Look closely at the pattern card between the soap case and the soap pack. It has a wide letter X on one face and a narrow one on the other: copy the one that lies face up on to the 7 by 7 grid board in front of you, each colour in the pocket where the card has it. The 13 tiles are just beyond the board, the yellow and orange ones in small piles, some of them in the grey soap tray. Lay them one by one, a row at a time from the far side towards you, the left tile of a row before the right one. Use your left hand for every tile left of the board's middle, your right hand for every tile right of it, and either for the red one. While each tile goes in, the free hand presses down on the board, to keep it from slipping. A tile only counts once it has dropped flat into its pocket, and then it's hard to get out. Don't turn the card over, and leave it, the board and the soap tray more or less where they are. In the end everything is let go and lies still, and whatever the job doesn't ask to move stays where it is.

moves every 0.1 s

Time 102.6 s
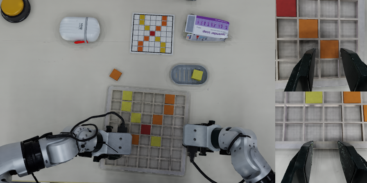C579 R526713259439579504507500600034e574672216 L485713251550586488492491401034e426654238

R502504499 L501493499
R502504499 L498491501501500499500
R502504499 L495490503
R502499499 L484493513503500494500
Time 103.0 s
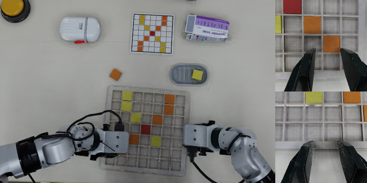C579 R526713259439579504507500600034e574672216 L483711252551585489492492401034e425652237

R502494499 L475496522505500491500
R503486506 L475500523506500492500
R504480514500501498500 L484501518506502493500
R508483534500503496500 L493503509503502496500
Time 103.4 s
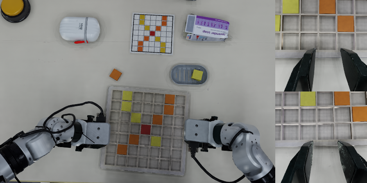C579 R527708263441581505509500600034e574671221 L475711259558582494493498400034e422649232

R512489548498506493500 L497504504
R517498562497508491500 L500502501
R520504566495510491500
R521507564496510490500
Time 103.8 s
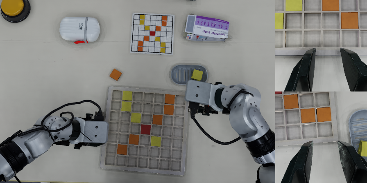C579 R530705286448585509517500599034e569668239 L475711260558581495492499400034e422649232

R521507560496509490500
R518508542497506492500
R515508527498504494500
R510507512499502496500
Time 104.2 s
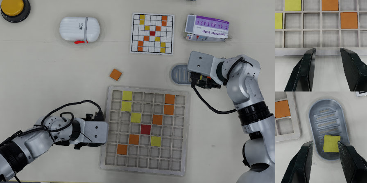C579 R534709299455589509524502597034e562665250 L475712260558581494492499400034e422649232

R505502508
R502499505
R501496505
R500495505e502493503
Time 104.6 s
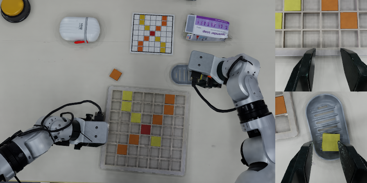C579 R535710299456590508524503597034e561665250 L475712260558581494492499400034e422650232

R500495505
R499494504
R500496503
R501497503
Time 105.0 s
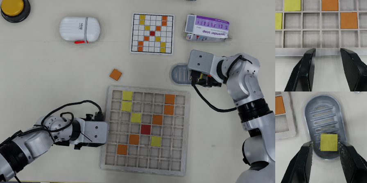C579 R535709300457590509524502597034e561664251 L475712260558581494492499400034e422650232

R501497503
hold
hold
hold
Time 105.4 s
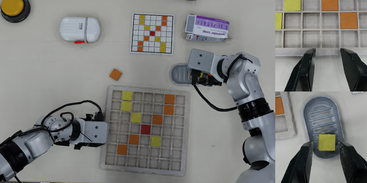C579 R535709301457590510524501597034e561663251 L475712260558581494492499400034e422650232

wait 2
L499500500
R500500501
R500502502 L499502500
R500504502 L499503500
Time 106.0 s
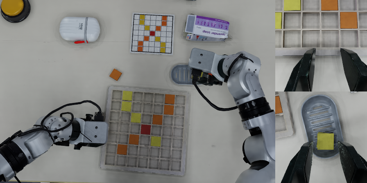C579 R536709301457590510524501597034e561663251 L475712259558581494492499400034e422650232

R499506501 L499506500
R498507500 L500507500
R498507500 L499508500
R499507500 L499507500
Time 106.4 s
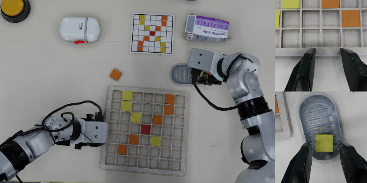C579 R535711302457590510524500597034e561664251 L475714260559581494491499400034e423651232

R499506499 L499505499
R499504498 L498505498
R499503498 L498505498
R499503498 L497505498
R499502498 L497505498
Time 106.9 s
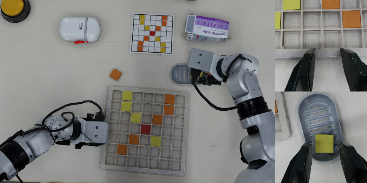C579 R535711302457590510524501597034e560664251 L475714260559580494491500400034e423651232

R499502499 L498504498
L498504498
L497505498
L497505498
L497505498
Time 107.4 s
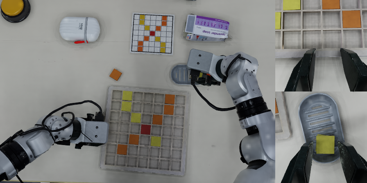C579 R535712301457590510524501597034e560664251 L475714260559580494491500400034e423651232

R500500500500500500483 L498504498
R500500500500500500483 L498504498
R500500500500500500491 L498504498
R500500500500500500493 L497505498
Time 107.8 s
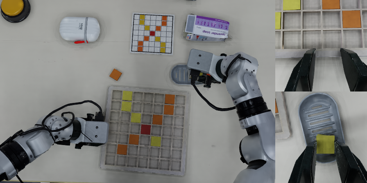C579 R535712301457590510524501597024e560664251 L475714260560580494491500400034e423651232

R500498500500500500493 L497505498
R500495500500500500493 L497505498
R498493496 L498504498
R497491493 L498504498
R491493480500498502490 L497505498
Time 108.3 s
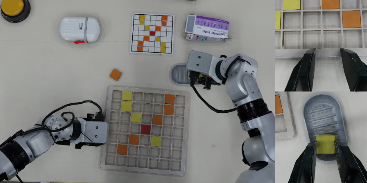C579 R535711299458590509523501597024e562664250 L475714260560580494491500400034e423651232

R485495469499497503490 L497505498
R476495456499496504504 L498505498
R471493449500495505500 L498504498
R469493441499494505490 L498504498
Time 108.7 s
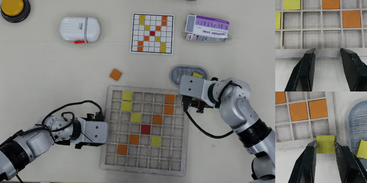C579 R528711282454589504518505598024e567668241 L475714260560580494491500400034e423651232

R468492439499494505490 L497505498
R468492438499494505504 L497505498
R470494439499494504500 L497504498
R474495445499495504490 L498504498
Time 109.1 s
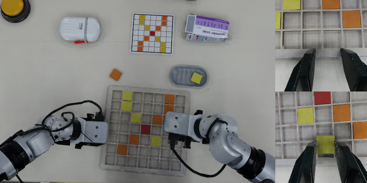C579 R517709260449586498511509599024e569673232 L475714260560580494491500400034e423651232

R477498449499495503504 L497505498
R485499464500497501500 L497505498
R489500474499498501490 L497504498
R495503486 L498504498
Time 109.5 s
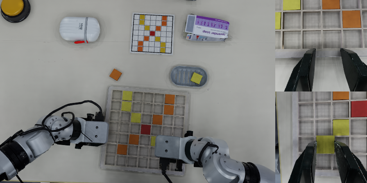C579 R512709249447585496507509599024e568676229 L475714260560580494491500400034e423651232

R498505491499499500504 L498505498
R500505496 L497505498
R500506496 L497505498
R501505496499500500490 L497505498
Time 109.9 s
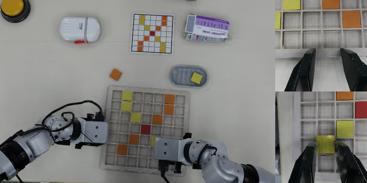C579 R512710248447585496506509599024e568676228 L475714260560580494491500400034e423651232

R501504496 L498504498
R501502497499500500504 L498504498
R501501498 L497505498
R501501498 L497505498
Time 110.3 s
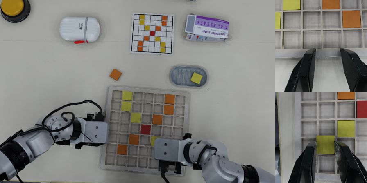C579 R512710248447585496506509599024e568676227 L475714260560580494491500400034e423651232

R501502497 L497505498
R501501498 L498504498
L498504498
R500500499500500500490 L497505498
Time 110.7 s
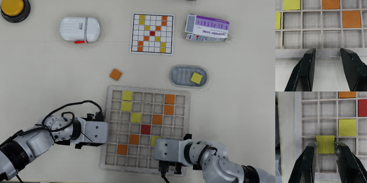C579 R512711247447585496507509599024e568676227 L475714260560580494491500400034e423651232

L497505498
R500502499500500500504 L497505498
R499503499 L498504498
R499504500 L498504498
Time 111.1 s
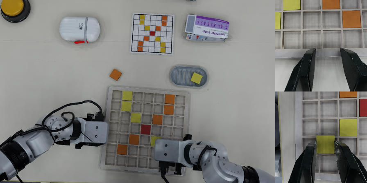C579 R512711247447585496507509599024e568676226 L475714260560580494491500400034e423651232

R500505500 L497505498
R500503500499500500490 L497505498
R500502500 L497505498
R501501502500500500504 L498505498
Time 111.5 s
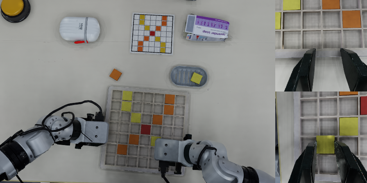C579 R512712247447585496507510599024e568676226 L475714260560580494491500400034e423651232

R501501503 L498504498
R503501504 L497505498
R504501504500501500490 L497505498
R503501502 L497504498
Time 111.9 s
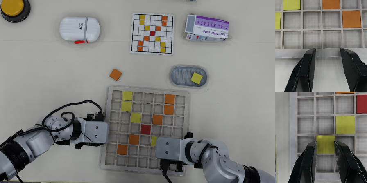C579 R513712248447585496507509599024e569676226 L475714260560580494491500400034e423651232

R502500501499500500504 L498504498
L497505498
L497505498
R501500502500501500490 L497505498
